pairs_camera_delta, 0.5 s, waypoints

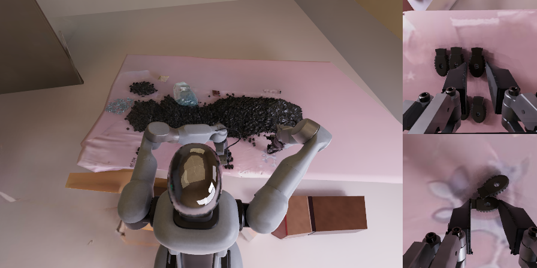R 449 122 1438, -1 41 91, 100 -3 2, 29. L 154 197 1386, 21 70 68, -97 7 23, 21. Camera 1273, 0 -56 -83

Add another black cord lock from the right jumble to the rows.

R: position x=+1 y=+0 z=-1 rotation rx=-0.1 ry=+0.6 rz=+0.2 grip=-6 | L: position x=-1 y=-3 z=-2 rotation rx=+0.1 ry=-0.2 rz=+0.4 grip=-1
